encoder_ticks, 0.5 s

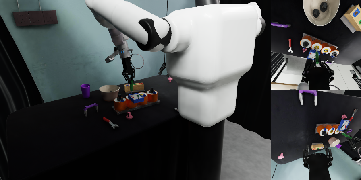R joints 111 61 -126 -107 -33 -34 31, 434 -175 168, 27 35 -90, -12 94 33, 71. L joints -115 6 136 -68 140 29 66, 431 64 165, -24 -11 -97, 41 -91 0, 15. Camera -438 532 525, 80 -46 -39, -50 -87 -1
3316,2743,617,836,1676,1662,2395,71,740,2113,3594,1275,3637,2376,2798,15

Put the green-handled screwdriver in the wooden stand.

3316,2743,617,836,1676,1662,2395,68,737,2112,3597,1276,3637,2377,2798,0
